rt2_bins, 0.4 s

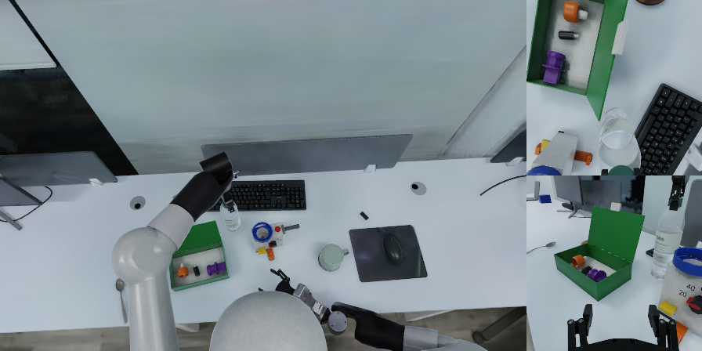R 285 -8 122, 57 81 -13, 82 -58 -1, 68. L 546 125 211, -1 0 -100, 90 44 -1, 31. Camera 55 -5 1252, 50 0 -87, -4 -100 -2

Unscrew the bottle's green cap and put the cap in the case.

0 128 128 128 128 128 128 0 115 124 139 128 129 120 255
